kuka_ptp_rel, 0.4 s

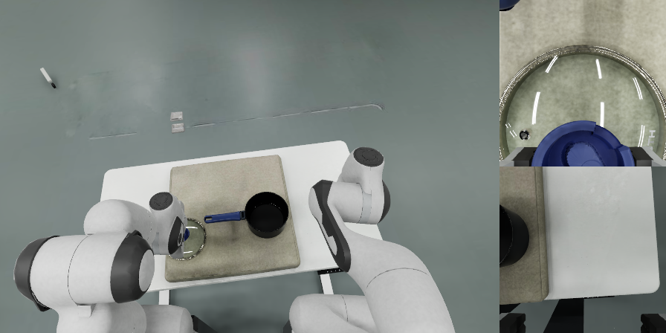R joints -5 -40 -7 -160 -6 119 36, 312 -321 301, -1 0 -100, 1 -100 0, 78. L joints -3 -3 -2 -168 -1 165 128, 329 224 97, 0 0 -100, -100 -6 0, 60. Camera -83 -38 1177, 54 0 -84, -4 -100 -2

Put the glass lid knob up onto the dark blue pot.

L: PTP_REL {A1 -0.69, A2 -18.18, A3 0.69, A4 1.51, A5 0.08, A6 -19.88, A7 -0.25}
L: GRIP(55.4)
